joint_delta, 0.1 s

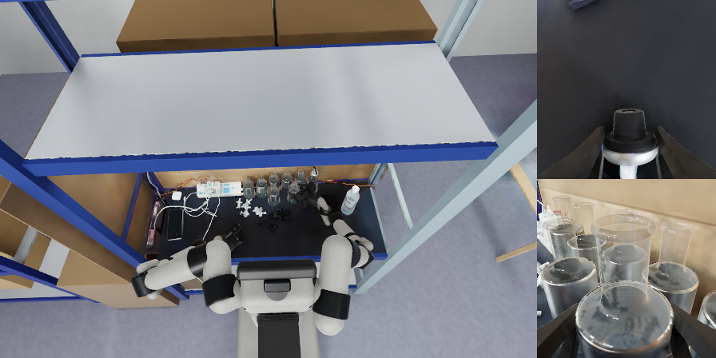R joints -16 30 -34 -63 36 -31 -40, 545 -103 117, 58 81 -8, 82 -58 0, 56. L joints -5 72 -47 -112 23 5 -18, 331 174 21, 35 -59 -73, -86 -50 0, 33. Camera -182 6 1332, 55 1 -84, -2 -100 -3

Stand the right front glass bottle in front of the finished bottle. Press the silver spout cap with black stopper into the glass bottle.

R513535502482522489500459 L500500500500500500500467
